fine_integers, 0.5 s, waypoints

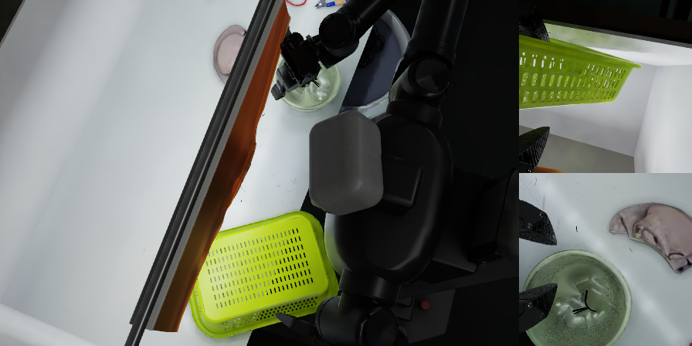R 258 -305 115, 8 -6 -100, -68 -73 -1, 51. L 148 231 84, 98 -10 16, -13 22 97, 92. Camera 165 279 1669, 7 -22 -97, -96 -29 0
25848,-30473,11531,28974,-11373,1424,5054,14842,23118,8441,10041,11132,10385,9240

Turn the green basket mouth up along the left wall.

25862,-30476,11539,28970,-11374,1422,5066,15302,21650,14472,9985,11067,10409,6143
